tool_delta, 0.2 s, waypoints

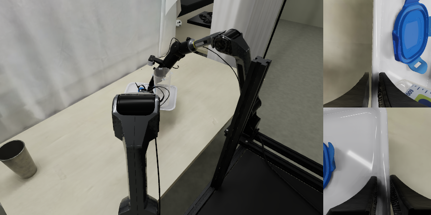R -51 601 863, -59 80 -8, 12 19 98, 14. L -56 601 671, 0 75 66, 10 -66 74, 7. Camera 715, 0 67 75, 100 0 0

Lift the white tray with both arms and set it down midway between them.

R497468511500500498486 L505471482500500499493
